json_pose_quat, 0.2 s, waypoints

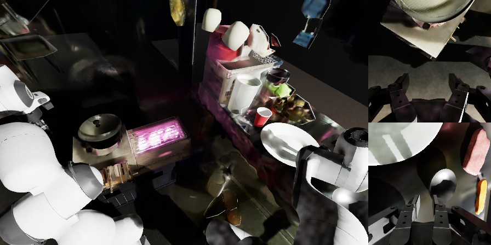R 262 -680 498, 18 -52 -83, 29 -78 55, 22. L 339 626 511, 0 0 -100, -49 -87 0, 64. Camera -129 -28 1114, 71 3 -71, 6 -100 3
{"right": {"position": [0.262, -0.680, 0.498], "rotation": [0.285, 0.942, 0.169, 0.046], "gripper": 0.022}, "left": {"position": [0.339, 0.626, 0.511], "rotation": [0.001, -0.967, 0.256, 0.001], "gripper": 0.064}}

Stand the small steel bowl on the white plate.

{"right": {"position": [0.273, -0.701, 0.475], "rotation": [0.289, 0.941, 0.167, 0.050], "gripper": 0.021}, "left": {"position": [0.338, 0.626, 0.511]}}
